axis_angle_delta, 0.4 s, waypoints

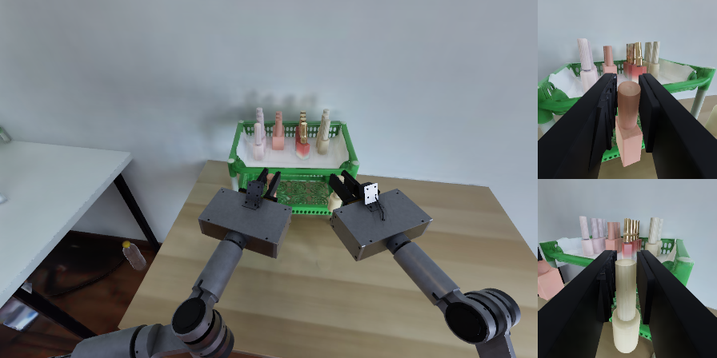R 686 -152 248, 93 36 -2, 36 -93 1, 17. L 692 -5 250, 93 -36 -1, -36 -93 -1, 18. Base. Head 0 42. Camera 291 0 613, 74 0 -67, -1 -100 -1

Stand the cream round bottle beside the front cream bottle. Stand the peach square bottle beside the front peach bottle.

right position: -0.1 0.1 1.1; rotation: 0.53 -0.73 -0.42 0.4; gripper: 1.3
left position: 0.0 0.0 0.6; rotation: -0.81 0.03 -0.58 0.4; gripper: 1.4
base: 0.0 0.0 0.0
head: 0.0 -0.1
